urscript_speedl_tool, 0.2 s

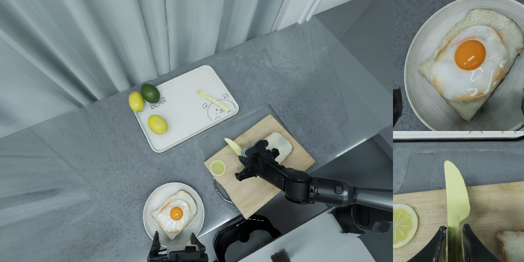R 156 689 165, -40 77 50, 83 7 55, 13. L -62 680 -71, -22 72 66, 94 34 -6, 99. Camera 763, 0 94 35, 100 0 0

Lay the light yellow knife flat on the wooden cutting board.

speedl(in_tool([-0.111, -0.044, -0.050, 0.06, 0.14, -0.05]), a=5) # right
rq_move(237) # right
speedl(in_tool([0.022, -0.011, 0.014, -0.32, -0.14, 0.30]), a=5) # left
rq_move(0) # left
